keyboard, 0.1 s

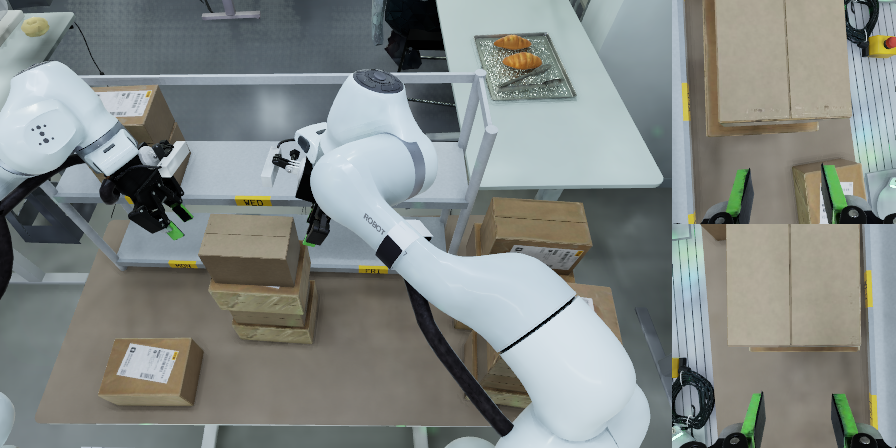R -85 689 458, -37 93 -6, 8 9 99, 45. L -343 694 483, 42 87 -27, -7 -27 -96, 46. Camera 1118, -5 82 56, 100 6 0

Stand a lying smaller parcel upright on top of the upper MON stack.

R> a4 f18 s2 L> d3 f18 s2
